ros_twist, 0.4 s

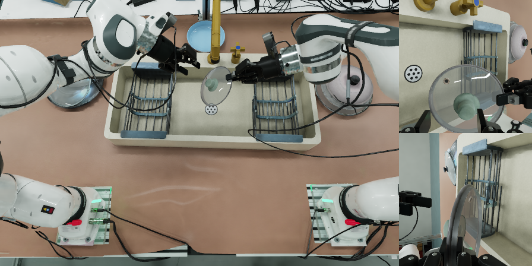R 416 -69 302, -4 91 -41, 1 -41 -91, 14. L 440 66 325, -4 -67 -74, -3 -74 68, 59. Camera -38 30 1035, 32 1 -95, 0 -100 -2

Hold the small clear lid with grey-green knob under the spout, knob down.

right_twist: {linear: {x: -0.073, y: -0.087, z: 0.086}, angular: {x: -0.36, y: -0.06, z: 0.37}}
right_gripper: {position: 0.000}
left_twist: {linear: {x: 0.001, y: 0.004, z: 0.005}, angular: {x: 0.00, y: 0.00, z: 0.01}}
left_gripper: {position: 0.058}
